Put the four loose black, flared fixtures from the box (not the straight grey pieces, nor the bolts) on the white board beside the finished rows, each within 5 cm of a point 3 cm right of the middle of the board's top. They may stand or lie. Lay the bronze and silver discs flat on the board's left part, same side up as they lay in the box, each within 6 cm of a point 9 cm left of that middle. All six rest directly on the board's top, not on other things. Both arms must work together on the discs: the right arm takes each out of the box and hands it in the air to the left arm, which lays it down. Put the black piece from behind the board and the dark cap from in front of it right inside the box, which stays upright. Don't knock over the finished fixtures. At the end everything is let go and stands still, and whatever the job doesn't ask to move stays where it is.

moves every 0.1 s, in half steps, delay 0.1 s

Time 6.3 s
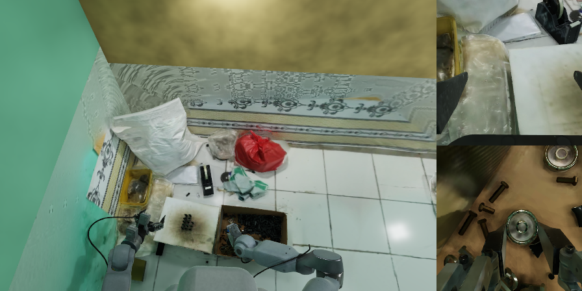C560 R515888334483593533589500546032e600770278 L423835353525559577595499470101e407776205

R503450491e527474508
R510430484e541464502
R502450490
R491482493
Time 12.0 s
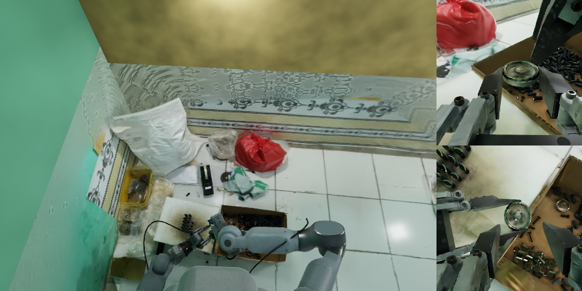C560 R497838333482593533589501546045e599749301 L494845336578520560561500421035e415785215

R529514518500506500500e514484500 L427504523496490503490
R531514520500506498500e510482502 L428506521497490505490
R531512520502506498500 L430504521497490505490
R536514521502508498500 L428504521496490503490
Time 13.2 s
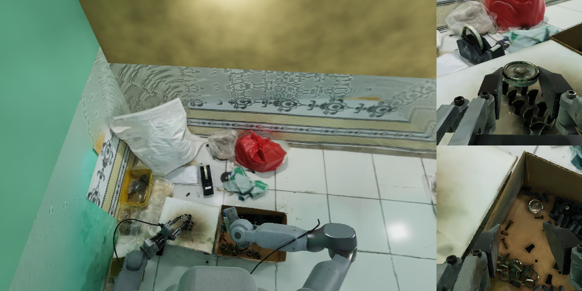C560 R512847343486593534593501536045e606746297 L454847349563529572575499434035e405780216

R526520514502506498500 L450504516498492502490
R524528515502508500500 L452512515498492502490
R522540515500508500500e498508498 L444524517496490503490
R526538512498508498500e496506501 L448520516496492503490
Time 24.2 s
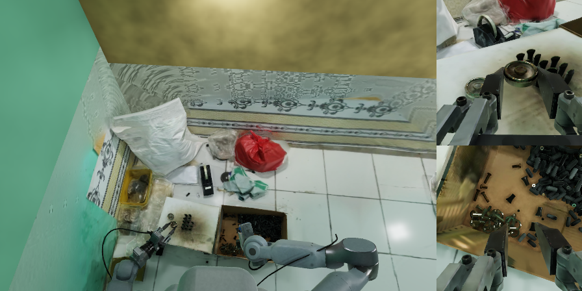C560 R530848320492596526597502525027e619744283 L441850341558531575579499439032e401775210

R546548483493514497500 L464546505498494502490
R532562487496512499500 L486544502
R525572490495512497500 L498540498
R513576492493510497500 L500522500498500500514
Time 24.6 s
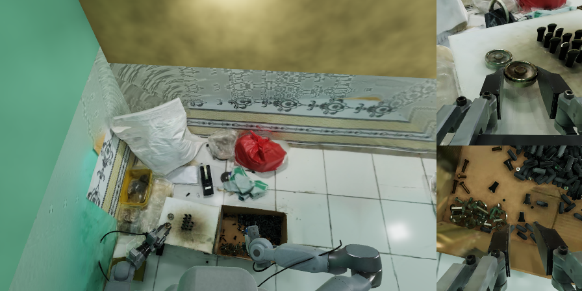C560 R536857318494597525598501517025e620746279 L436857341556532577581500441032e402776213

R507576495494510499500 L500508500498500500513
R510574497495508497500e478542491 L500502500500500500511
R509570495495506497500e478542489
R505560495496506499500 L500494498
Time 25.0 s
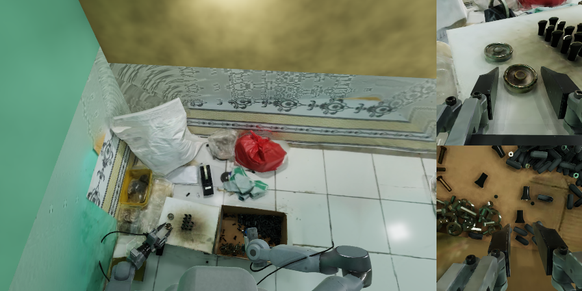C560 R537871317497598522599501512025e615753279 L436859341556533577581500441043e402777213

R506552499 L497484496
R504530499 L490448489
R505512495 L485416484
R504504497 L493438491
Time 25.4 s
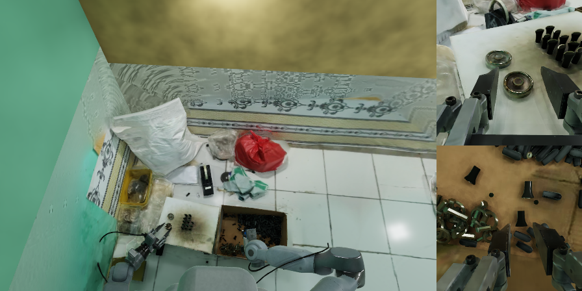C560 R537879317498598521600500510025e612757279 L435852339555533576581499441043e401774210

R504504497 L500476498
R503504495
R501502496
R503502495
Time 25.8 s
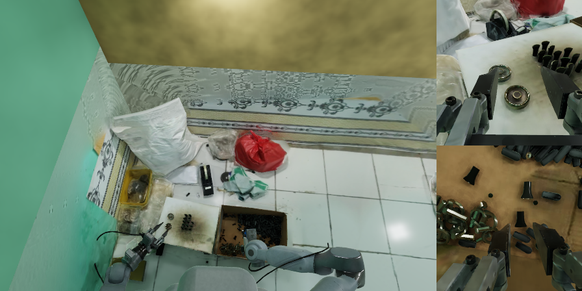C560 R537879318498598521600500510025e612758279 L434847339556532576581500441043e398771207

R503502495
R501502496
R501502496
R503502495
R503502495
R501502496
R501502496
R503502495
R503502495
R501502496
R501502496
R503502495
R503502495
R501502496
R501502496
R503502495
R503502495
R501502496
R501502496
R503502495
R502524500
R501546504
R503548504
R507540503
R506522501500502498475
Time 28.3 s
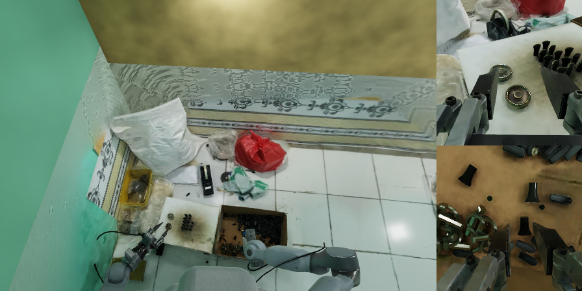C560 R536887319497598521600501510025e609760280 L434847339556532577581500441043e398771207

R506510497500502498475
R503504495500502500485
R503504495498500500491
R503504495498500500491
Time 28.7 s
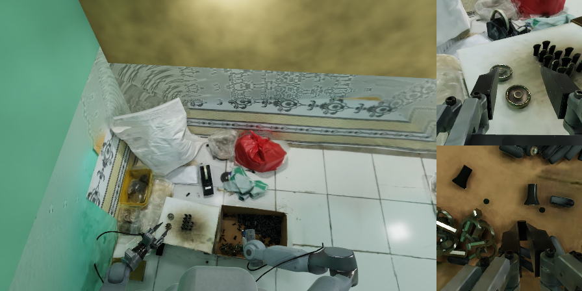C560 R537888319498598521600500509009e608761280 L434847339556532577581500441043e398771207

R503502495500500500491
R503490495
R503480495
R505452491
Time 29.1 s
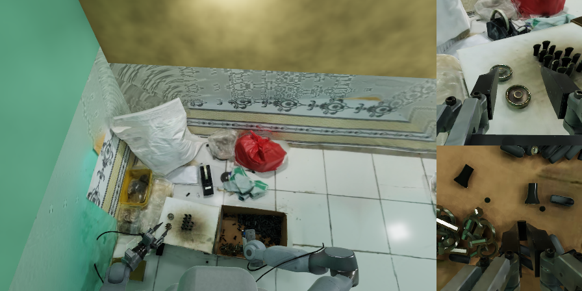C560 R537887319498598521600500509009e609760279 L434847339556532577581500441043e398771207

R504428487
R499450490e522488483
R495482495e508502487
R501500494
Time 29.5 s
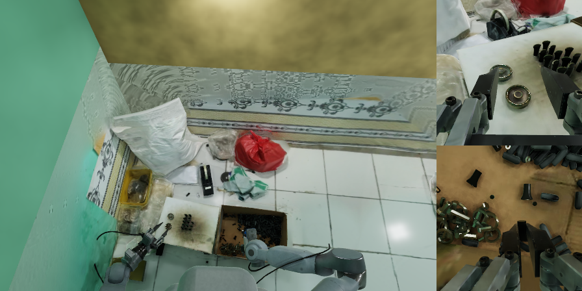C560 R537877318498598521600501509009e613757278 L434847339556532577581500441043e398771207

R508502497
R506502497
R506502497
R506502497
R506502497
R506502497
hold
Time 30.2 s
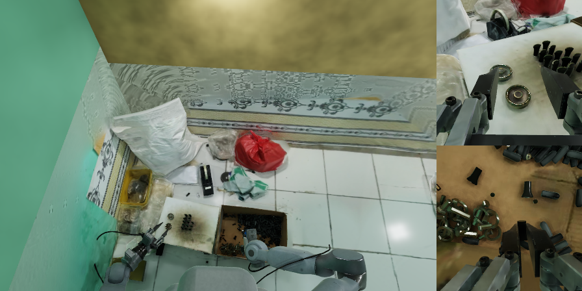C560 R537877317498598521600501509009e613757277 L434847339556533577581500441043e398771207

hold
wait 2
R500470500500498500491
R500442500500494500491
R489418508500490502491
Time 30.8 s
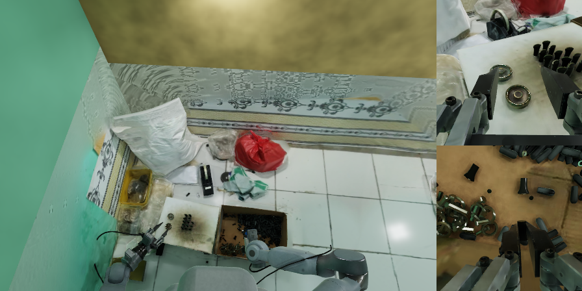C560 R538872316498598520599500511009e615755277 L434847339556533577581500441043e398771207

R481410509500488502491
R458420518502488502491
R437434526502486502491e480506525
R412458531500484502491e456526541
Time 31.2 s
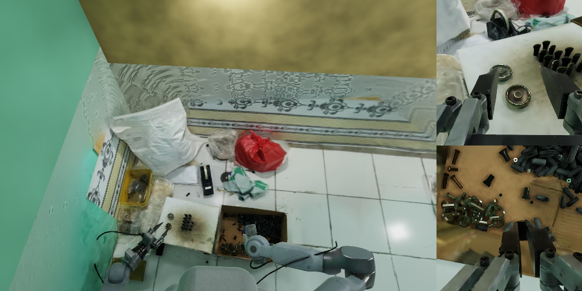C560 R534859318497598520598499518009e616751279 L434847339556533577581500441043e398771207

R400476537500486502491
R393488542502486502491
R394490548502486500491
R390492547500486500491
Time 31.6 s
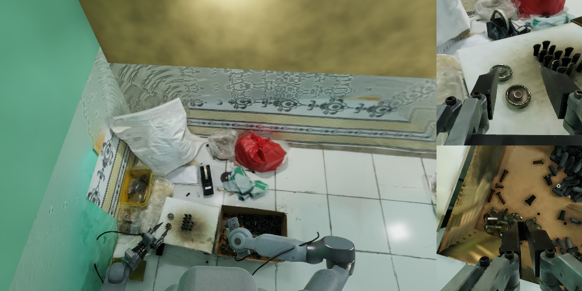C560 R514855324494598519596500529009e604757290 L434847339556533577581500441043e398771207

R390492551502486502491
R398492548502488500491e409492568
R401492543500488500491e409480568
R408498546502488500491
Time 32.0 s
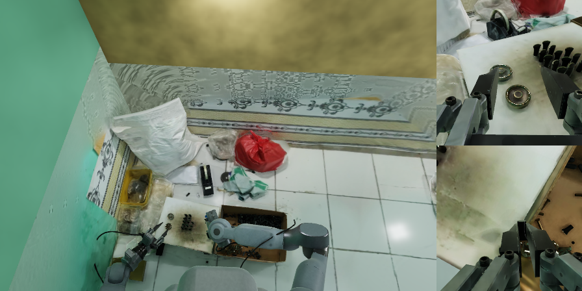C560 R492853332491598518592501538009e585759302 L434847339556533577581500441043e398771207

R417510541502488500491
R440522531502492498491
R461528526502496498491e446482528
R482530517e467478523
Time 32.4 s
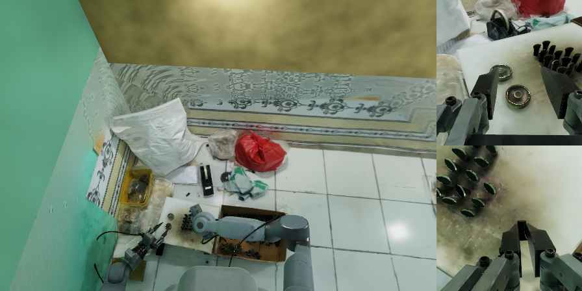C560 R476856339490598518589501545009e571759309 L434847339556533577581500441043e398771207

R494526515
R499516508500500500514
R496504501500500500509
R496500499500500500507e492480515
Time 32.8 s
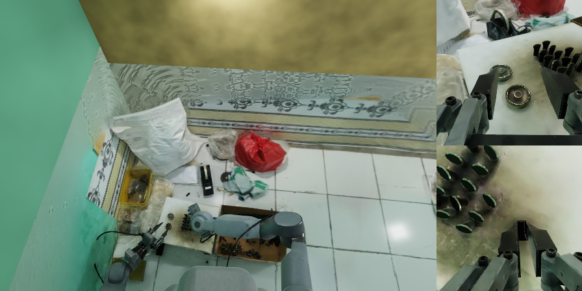C560 R475860341491598518589500545014e567756311 L434847339556533577581500441043e398771207

R496500499e492476517
R499488504
R498480500
R497454496
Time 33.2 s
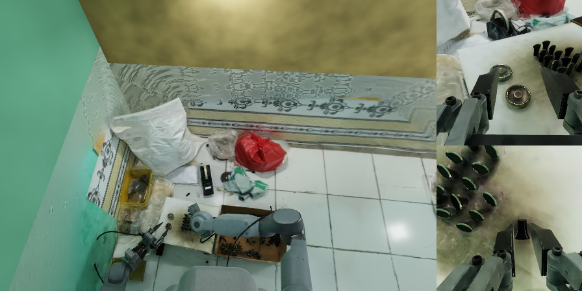C560 R475859341491598518589500545018e567753313 L434847339556533577581500441043e398771207

R499434496
R496452501
R494482501e503484508
hold
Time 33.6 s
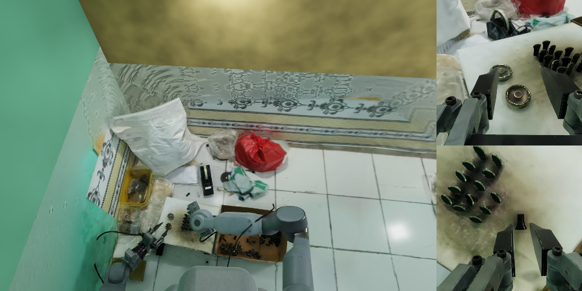C560 R476851340491598518589500545018e568750315 L434847339556533577581500441043e398771207

R498496500
R496496499
R496496499
R496498499
R496498499
R496498499
R496498501
R496498501
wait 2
R518502495502494502500
R539504490503490504500
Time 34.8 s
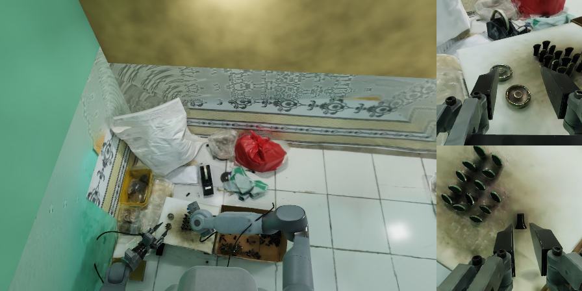C560 R476850340490598519589500546018e570749315 L434847339556533577581500441043e398771207

R578508482505484505500
R593508476507478509500
R608512468507474507507e615452471
R610510463509472507507e610442465
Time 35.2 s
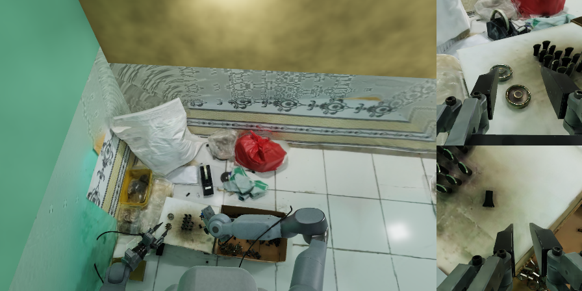C560 R491852338483596522582502557019e587744310 L434847339556533577581500441043e398771207

R609508470509474509508
R604512466507476507505
R595516472507478507505
R587522473505478507500
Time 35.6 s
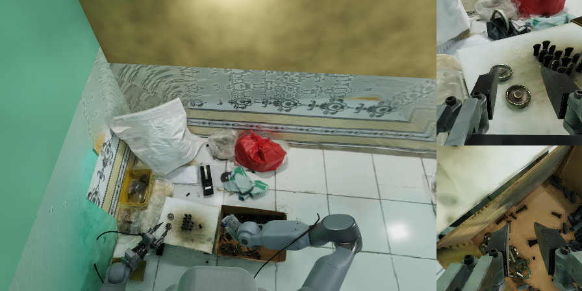C560 R512854333472593525569502572028e607735302 L434847339556533577581500441043e398771207

R574546481507480507500
R555566488507480507500
R535590489505484503500
R524600496504488501500
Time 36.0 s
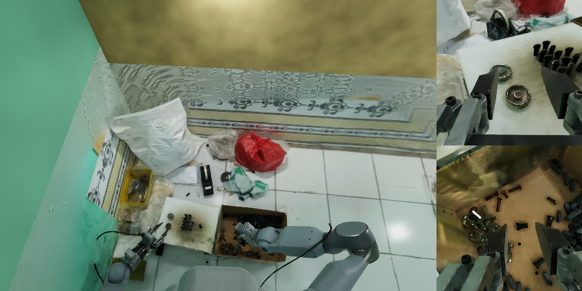C560 R524866330462589525556501583030e613734296 L434847339556533577581500441043e398771207

R508588497502490502500
R512574500502494500500e481550493
R508540501e492532489
R504514499
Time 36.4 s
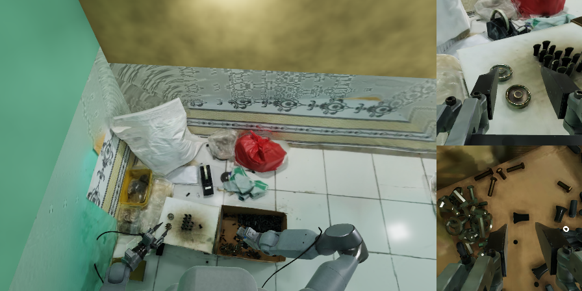C560 R525880329460589523551500586030e610741296 L434847339556533577581500441043e398771207

R499500504
hold
hold
hold
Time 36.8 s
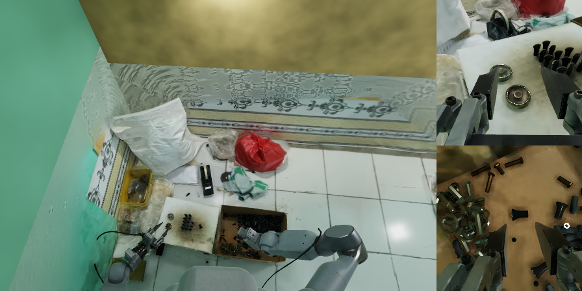C560 R525880329460588524551500586030e609743296 L434847339556533577581500441043e398771207

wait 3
R489520506
R480538513
R481540511
R492534511
R499518506500502500470
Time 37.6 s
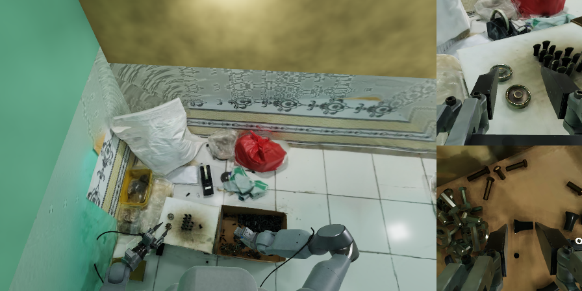C560 R521886331459588524551500586030e605747297 L434847339556533577581500441043e398771207

R503506504500502500470
R504502501500500500481
R504502499500500498482
R504500499500500498482
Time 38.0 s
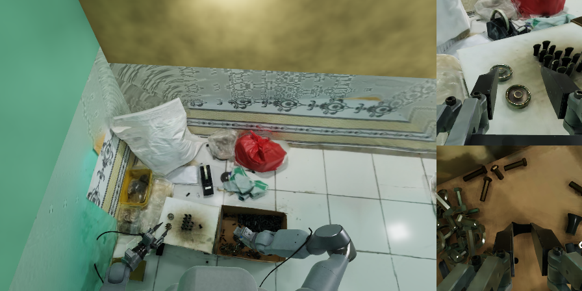C560 R521888331459588524551500586019e604748297 L434847339556533577581500441043e398771207

hold
R504488499
R504478499
R517452493
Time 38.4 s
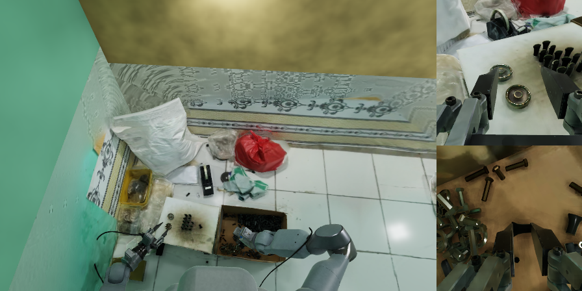C560 R521886331460588524551500586019e606747296 L434847339556533577581500441043e398771207

R530434485e556458471
R521456489e541474474
R501482494
R496496499
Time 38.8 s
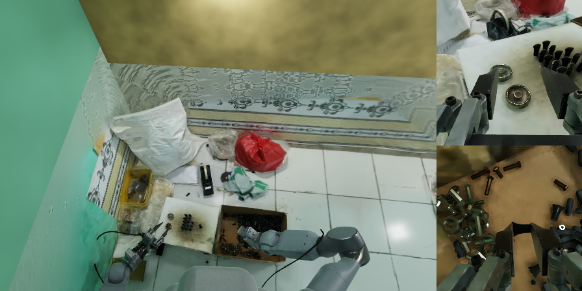C560 R525878330460588524551500586019e611742294 L434847339556533577581500441043e398771207

hold
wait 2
R502474500500494500490
R502450500500488500490
R499424504500482500490
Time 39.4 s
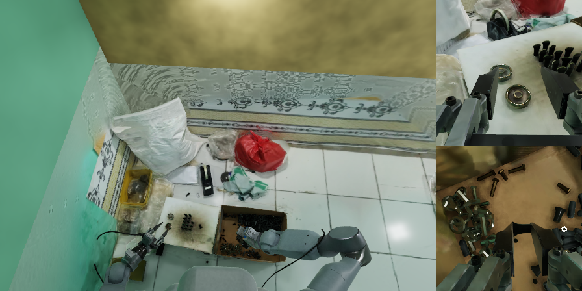C560 R525875329459589522548500588019e613740294 L434847339556533577581500441043e398771207

R494414501500476500490
R475418512502472502490e515454504
R462432518500472502490e498468514
R438452530500472502490
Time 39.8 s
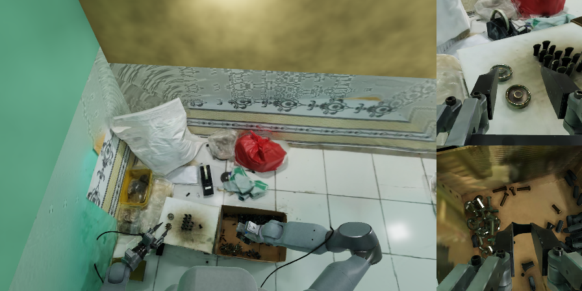C560 R521858330455588513530501595019e614730297 L434847339556533577581500441043e398771207

R419470540502470500490
R410484546502468500490
R411490554502468500490
R406492559504468499490e412514558
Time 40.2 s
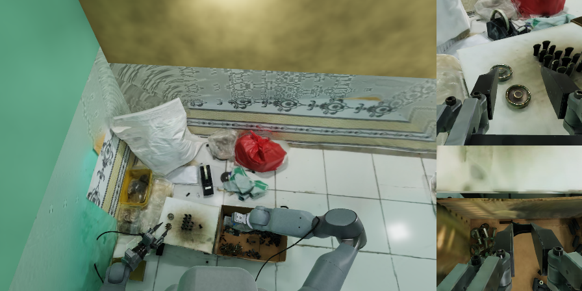C560 R505854336453588503509502600019e604728307 L434847339556533577581500441043e398771207

R402492561504468499490e403518553
R403494555502470500490
R407496554502470500490
R421504550502476500490
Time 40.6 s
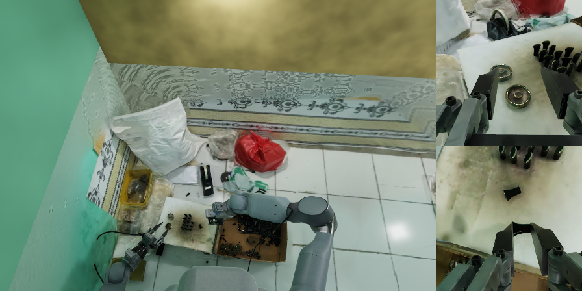C560 R484853344453588492484501599019e584731317 L434847339556533577581500441043e398771207

R430512547502480500490e413534515
R452526527502488498490e436544502
R460532516500496500490
R476530504
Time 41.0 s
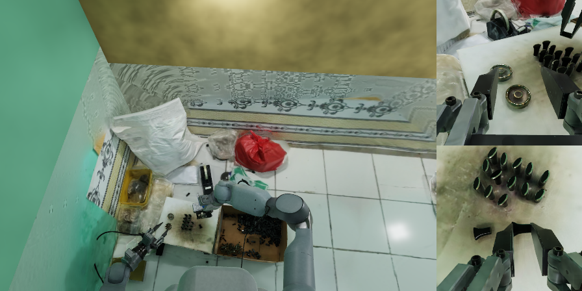C560 R470856351455588486471501596019e567737321 L434847339556533577581500441043e398771207

R486526502
R496516501502500500514
R500506500502500500511e505520491
R500500500500500500509e509520491
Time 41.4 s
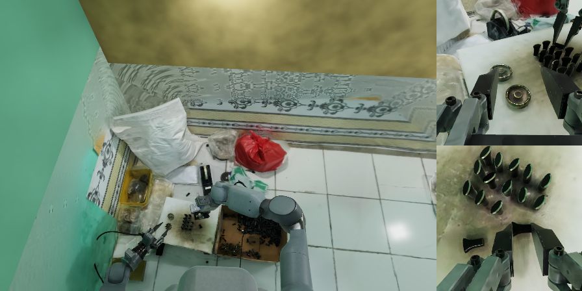C560 R468860351456589487470499595027e563741320 L434847339556533577581500441043e398771207

hold
R502492502
R507484505
R511458506
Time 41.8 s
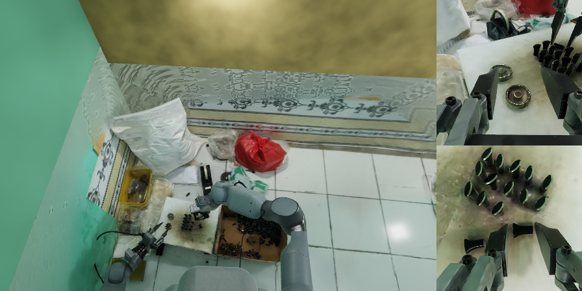C560 R469858351455588486471500596028e566741319 L434847339556533577581500441043e398771207

R513436506e540478500
R509454505e530490498
R498482498
R497500496
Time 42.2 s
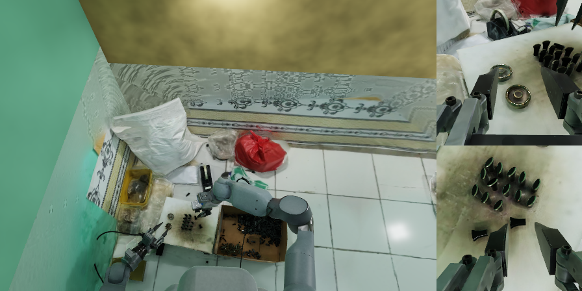C560 R470850352455588486471500596028e570739319 L434847339556533577581500441043e398771207

R500500500
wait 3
R513500494500508500500
R527500488500516498500
R543502479498524498500
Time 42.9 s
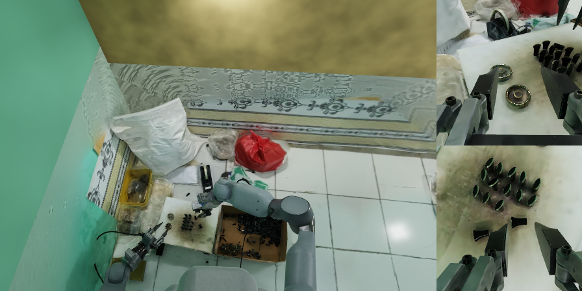C560 R472850352455589488475500597028e573739318 L434847339556533577581500441043e398771207

R545500473498530498500
R552500470498534498500
R551498464496536501500
R553498464496534501500
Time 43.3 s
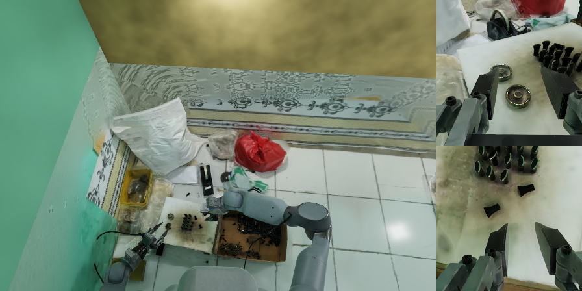C560 R483851349455589498499501600028e587741312 L434847339556533577581500441043e398771207

R552498466498534498500
R552498468498536498500
R554498466498536498500e558502455
R554498468498534498495e553494460
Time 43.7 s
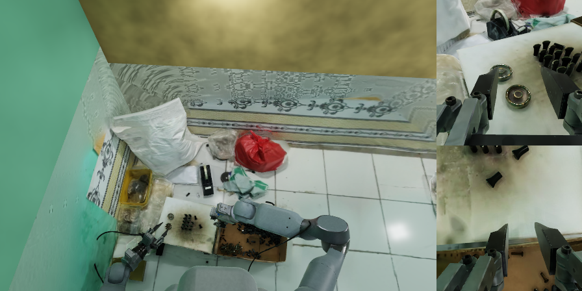C560 R497851343458590510530503595028e603745300 L434847339556533577581500441043e398771207

R554498470498532498495
R556500469498536498500
R558500467498538498500
R554500468496536499500e539488462
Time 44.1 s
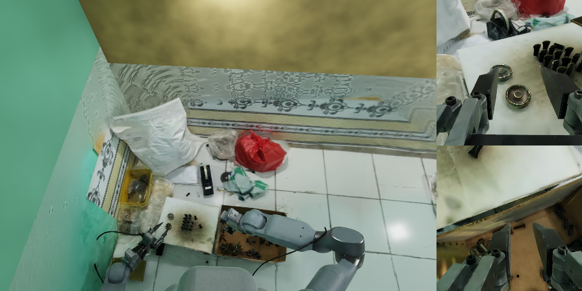C560 R508851339463591519551503586024e611745292 L434847339556533577581500441043e398771207

R554500470496534499500e532478473
R559498475499534496500
R562500470499536496500
R556500467498536498500
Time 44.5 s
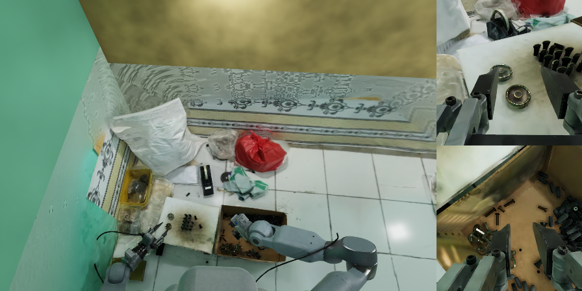C560 R520852334471592526572503570024e618744284 L434847339556533577581500441043e398771207

R554500472498534498500e524480474
R555500474498536498495e521478481
R561502473497536496495
R551518474498536498500
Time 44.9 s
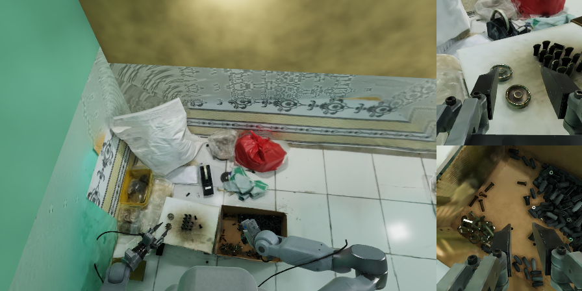C560 R533852328481593532589502545020e623743277 L434847339556533577581500441043e398771207

R537532478498534498500
R524558486497536496500
R515580494497538496500
R505590493495534497500
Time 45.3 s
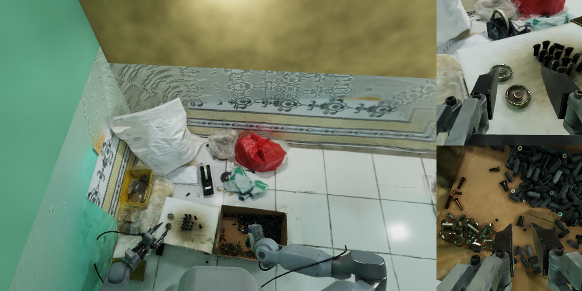C560 R538860326490593535597502523020e622747274 L434847339556533577581500441043e398771207

R510588497497530496500
R506578499500522498500e464558489
R510572497497516496500e469550484
R508542497498510498500
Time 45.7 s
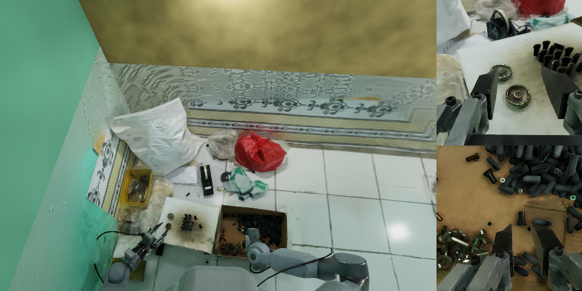C560 R539876325498594534600501505020e615758274 L434847339556533577581500441043e398771207

R504514501
R502502502
hold
hold
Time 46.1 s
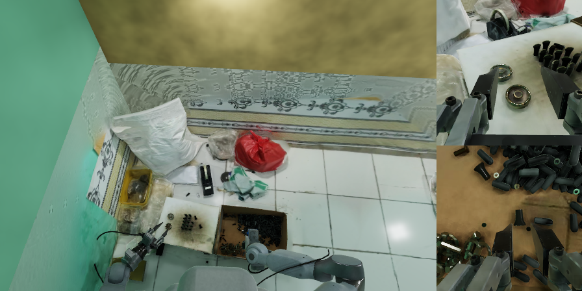C560 R539880325499594534600500502020e612762273 L434847339556533577581500441043e398771207

hold
R499522508
R498542514
R502542516
R506536511
R505520505500500498480
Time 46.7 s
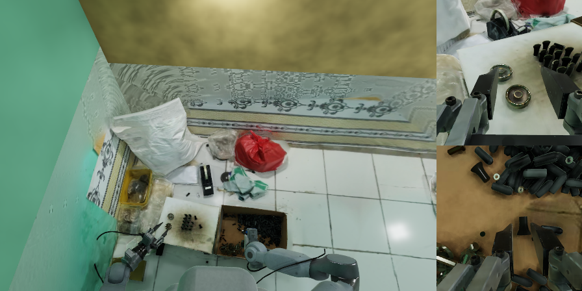C560 R538886328499594534600501502020e609764274 L434847339556533577581500441043e398771207

R504508499500500498480
R502502500500500500489
R502502498500500500491
R502500498500500500491
R502500498500498500491
R502488498
R502478498
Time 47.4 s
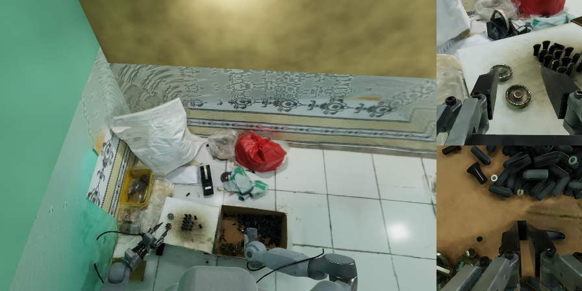C560 R539888328499594534600501502010e609765274 L434847339556533577581500441043e398771207

R502450490
R501430480
R498450486e521488481
R493480497e506502487
